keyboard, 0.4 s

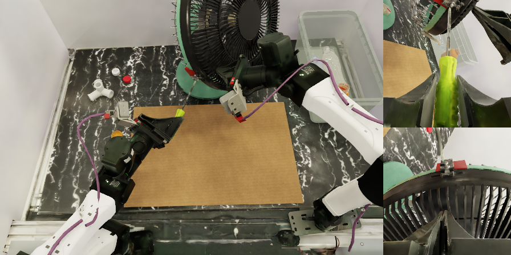R 45 642 542, -85 45 27, -41 -89 20, 0. L -81 695 426, 52 -3 85, 45 -84 -30, 23. Camera 942, -4 86 50, 100 5 0

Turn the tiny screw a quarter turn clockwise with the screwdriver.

L> r1 w2 j1 x23
